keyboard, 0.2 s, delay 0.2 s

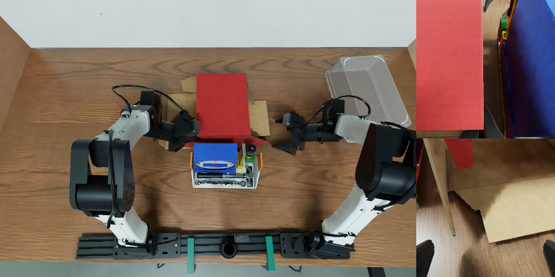R 226 779 326, -83 52 20, 21 -5 98, 92. L -45 726 289, 84 54 -1, 1 -3 -100, 2. Camera 820, -2 93 37, 100 2 0

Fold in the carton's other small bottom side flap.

R> a1 w16 e1 j1 x1 L> x2
